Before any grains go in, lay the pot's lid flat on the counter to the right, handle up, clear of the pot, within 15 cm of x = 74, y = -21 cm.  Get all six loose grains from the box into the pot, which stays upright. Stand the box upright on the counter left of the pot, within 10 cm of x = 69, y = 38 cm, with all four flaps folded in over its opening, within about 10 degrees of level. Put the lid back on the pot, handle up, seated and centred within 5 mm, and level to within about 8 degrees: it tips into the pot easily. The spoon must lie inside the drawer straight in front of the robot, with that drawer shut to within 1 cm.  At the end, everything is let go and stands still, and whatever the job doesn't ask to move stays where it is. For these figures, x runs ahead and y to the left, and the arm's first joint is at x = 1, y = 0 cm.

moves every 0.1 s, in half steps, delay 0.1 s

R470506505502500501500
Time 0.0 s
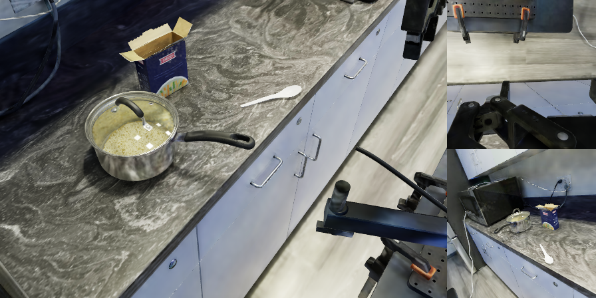C548 R571601387504596471444478420087e664526336

R442510507504500500500
R413514510506500501500
R425510505
R417508508503502499492
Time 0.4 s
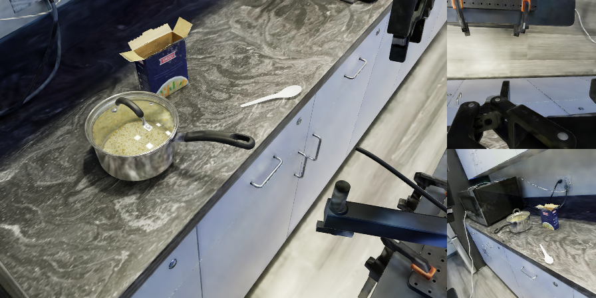C548 R564603389503597474445480419087e660525338

R408506510503502499492
R396506512504504500495
R417502508
R414506508503502499500
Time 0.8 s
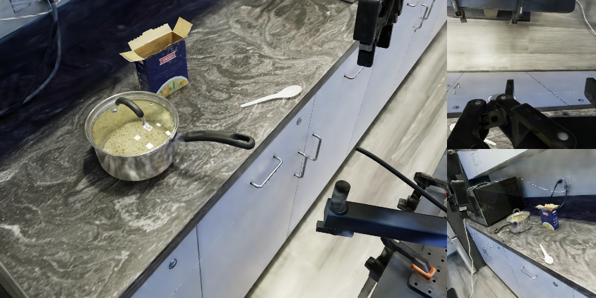C548 R553605390503597477445483418079e652522343

R408506510504502500500
R397506511505502503500
R418504506
R415506507503504499492
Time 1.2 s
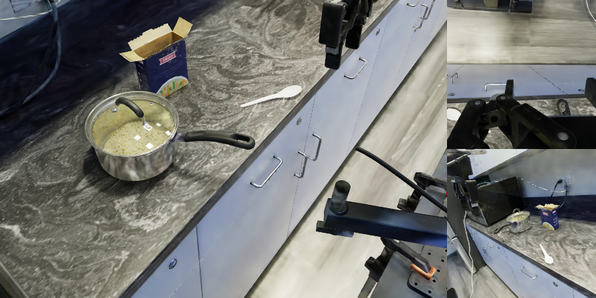C548 R542607392503598480445485418079e644521347

R409506508503504499492
R396508512504504500494
R416504509
R413508510504502500500
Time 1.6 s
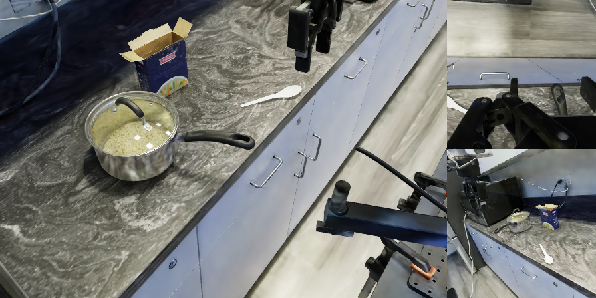C548 R531609393503598482445487418071e635520351

R409508513
R399508514506502501500
R419506511506502501500
R416508514507502499492
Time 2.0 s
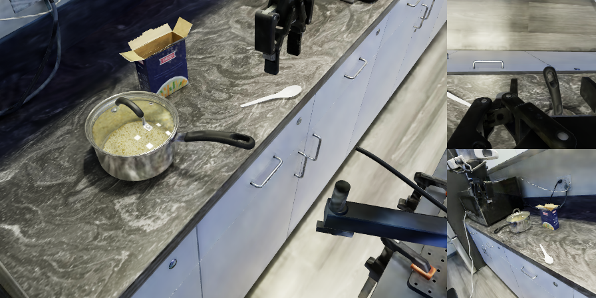C548 R520611393501599483445487418071e626521355

R411510518510502498492
R401510520510502498495
R421508517508502498500
R416510517508502498500
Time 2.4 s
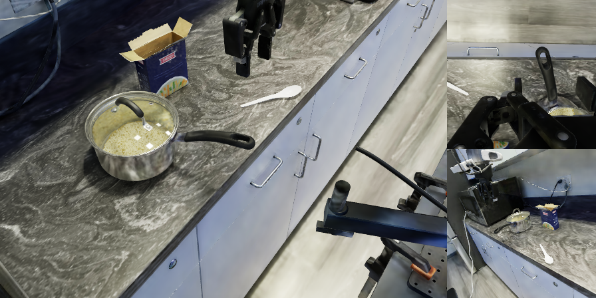C548 R509612394501599486444489418063e617523358

R410510520509502500500
R398510521509502500500
R418508518507502499500
R414510517507502499492
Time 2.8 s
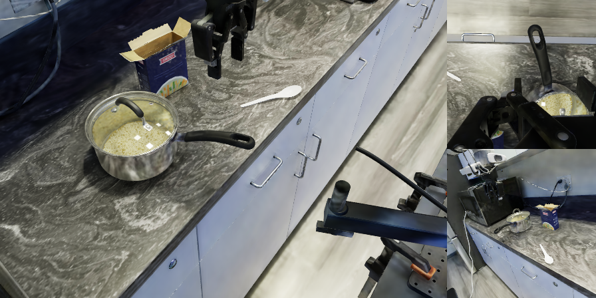C548 R498614396501599489444491418063e608526362

R408512519510502498492
R399512519512502499494
R419508516510502498500
R416510514507502499500
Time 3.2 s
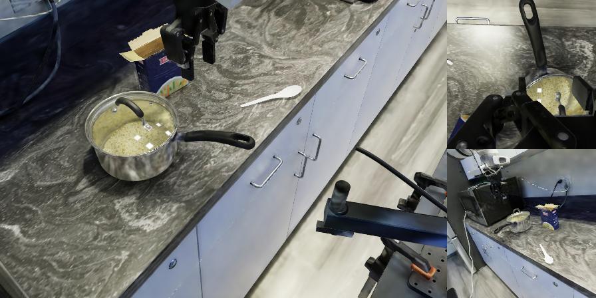C548 R486616398500600493444494417055e599530365

R411510518507502499500
R406508518508502498500
R422508515506502497500
R430508512506502497493
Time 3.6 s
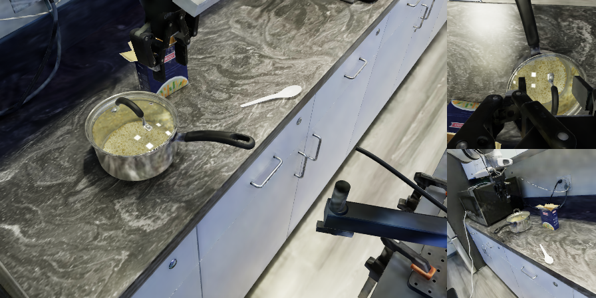C548 R475618399499600495444495417055e591536367

R439506513506502497493
R448502513506502497494
R453500511505502496500
R461500509505502496500
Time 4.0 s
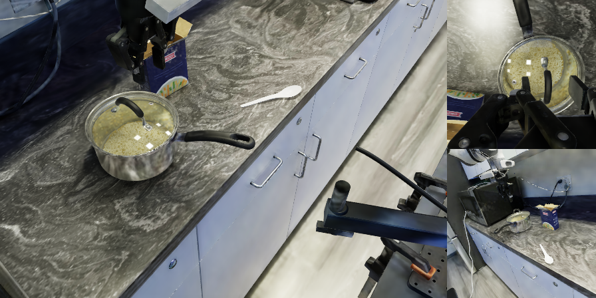C548 R467620400498600497444496417048e584541369

R468500510505502496500
R473500508505502496500
R476498507505502496500
R477498508505502496500
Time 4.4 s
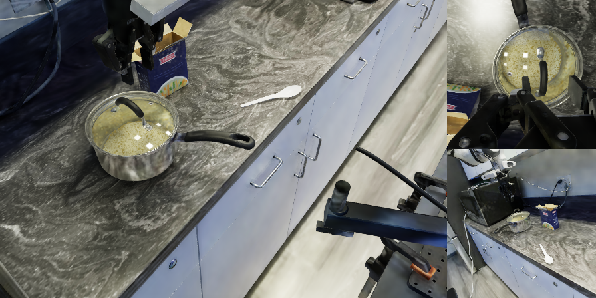C548 R463620401498600497444497417047e580545369

R477498508505502496500
R485498508505502496500
R490498506505502496500
R496498507
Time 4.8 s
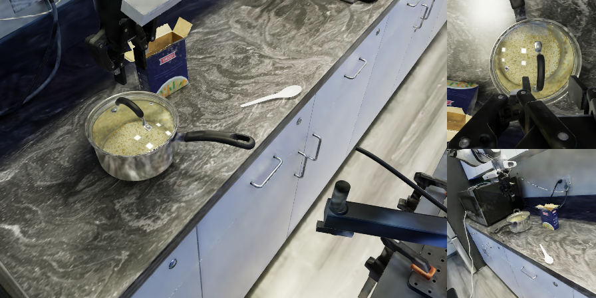C548 R461621401498600498444497417047e578548370

R500496504
R502496505
R502496505
R500496504
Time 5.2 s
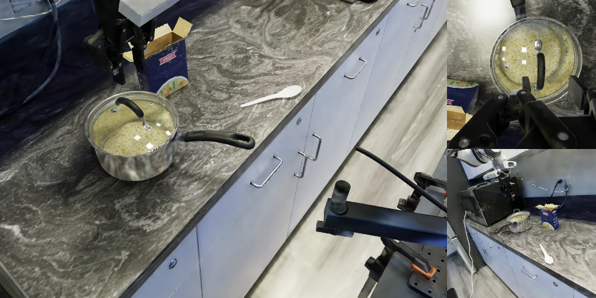C548 R461620401499600499444499417047e577549370

hold
hold
hold
hold
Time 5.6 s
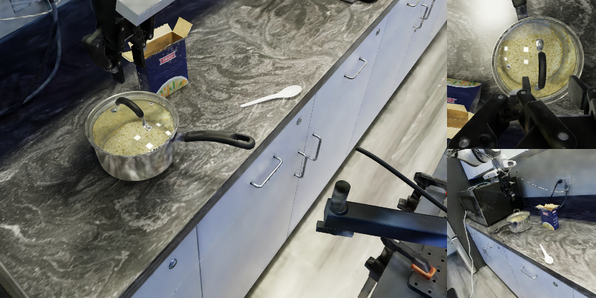C548 R460620402500600500443500418047e576550370

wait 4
R490526502500498500500
R479554505500496500500
R473568508
R472576510
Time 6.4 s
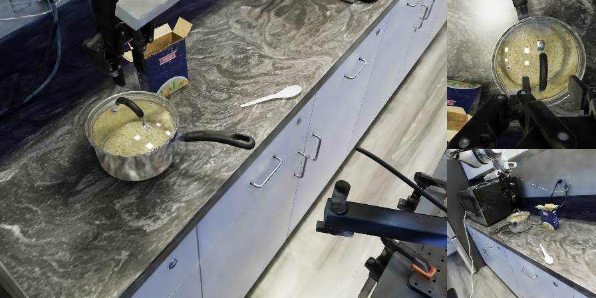C548 R460625402502600500443501418047e574551370

R475570509500496504500
R480558508500496504500
R485544508502496505500
R488534505502496505500
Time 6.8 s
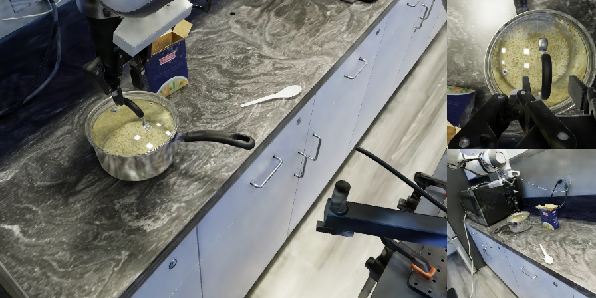C548 R458635402502600499443501418047e572555371

R491528504502496505500
R495524502500496504500
R496524503500496504500
R499524502
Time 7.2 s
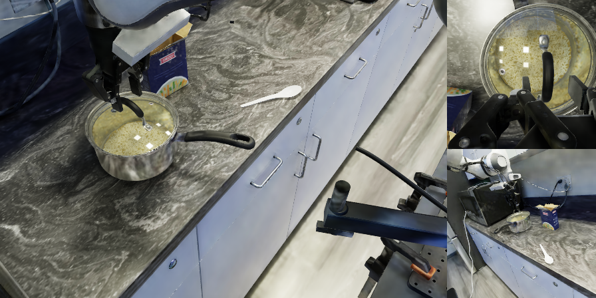C548 R457638403502600499443501418047e571557371

R499526502
R501524503
R501518503
R501512503
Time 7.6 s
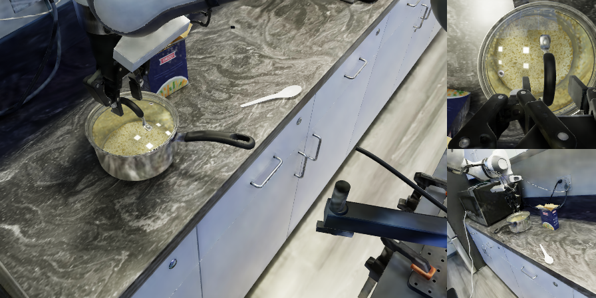C548 R456641403502600499443501418047e570557371

R502508501501496503460
R502506501500496504460
R502504501501496503460
R504502500499496502465
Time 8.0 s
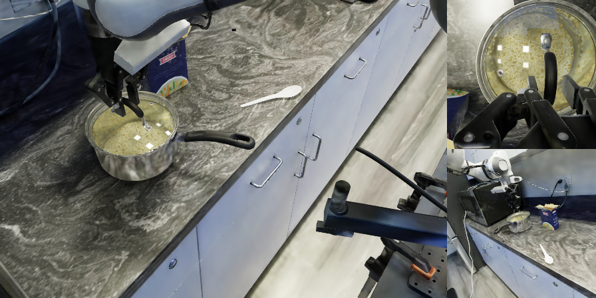C548 R456642403500600500444500417025e570558371

R507496499500498500475
R505492498500500500485
R505492498500500500485
R505492498500500500485
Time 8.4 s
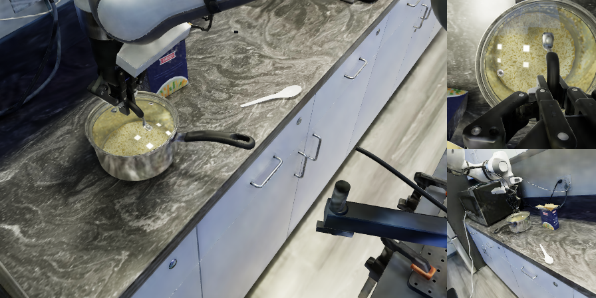C548 R456642403500600500445500416015e571557371

R505492498
R503492499
R502494501
R500494500
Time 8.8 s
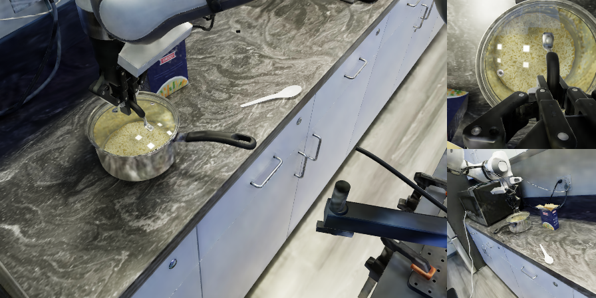C548 R457642403500600500445500416015e571556371

hold
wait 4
R497482501
R496464500
R497426501
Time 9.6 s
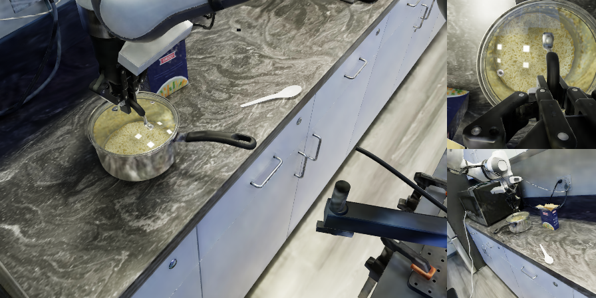C548 R457641403500600500445500416015e572555371

R497394501
R506382510498510499490
R513384518499522502490
R525414538497538501490
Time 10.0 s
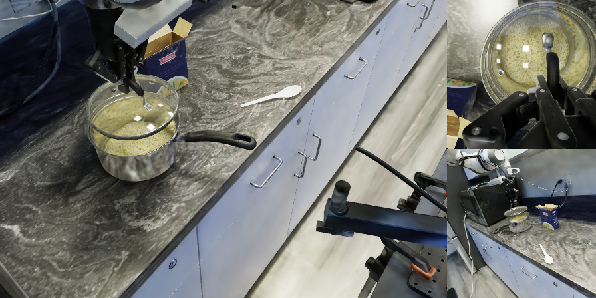C548 R458625404500600501443501418015e574553371

R538444552497550501490
R538472552496556500490
R536490544496558500490
R536500535496560500490
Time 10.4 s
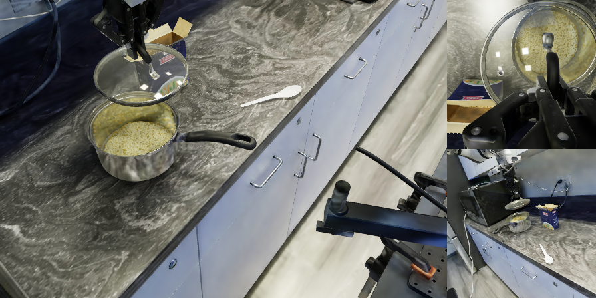C548 R464617414500600502425501434015e577549372

R536504530496560500490
R538502531496562503490
R538500534496562503490
R538500539497562505490
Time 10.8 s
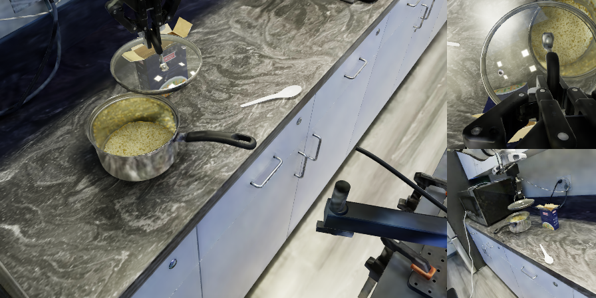C548 R470617420502600501409502458015e580547373

R537500540497562505490
R537502540497560505490
R536502539497560505490
R534502538497560505490
